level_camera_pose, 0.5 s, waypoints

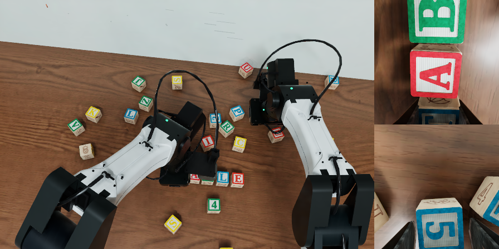R 229 750 420, -1 93 36, 100 0 3, 45. L 3 754 246, 14 99 -1, -7 0 -100, 29. Camera 777, 2 89 46, 100 -3 0
R557688355499593536600500503045 L501689311514599499493500400029

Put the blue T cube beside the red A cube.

R557688355498593536600501503045 L501688312513599499493500400019
